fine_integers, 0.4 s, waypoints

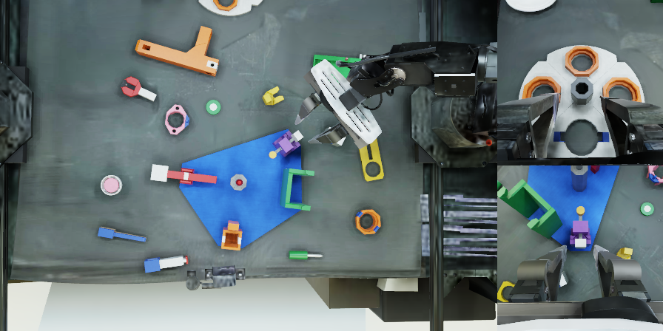R -35 -146 104, -31 40 -87, 79 61 0, 36. L 297 19 49, -10 -69 -71, -99 14 1, 42. Camera -122 0 852, 3 -6 -100, 0 -100 6
-3507,-14622,10408,-11741,-23796,-3142,3563,29667,1944,4891,16230,-18652,6545,4211

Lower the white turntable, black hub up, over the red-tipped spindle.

-3513,-14645,10390,-11750,-23783,-3093,3661,29375,483,3277,16208,-18693,6368,4204
